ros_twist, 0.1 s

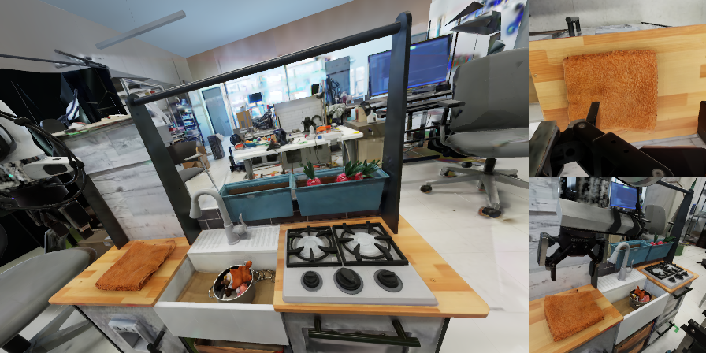R 583 304 200, 5 9 -99, 4 99 9, 90. Camera 334 -305 403, 90 24 -37, 17 -96 -21

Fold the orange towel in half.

twist: {linear: {x: 0.024, y: 0.041, z: -0.187}, angular: {x: -0.03, y: -0.08, z: 0.01}}
gripper: {position: 0.090}
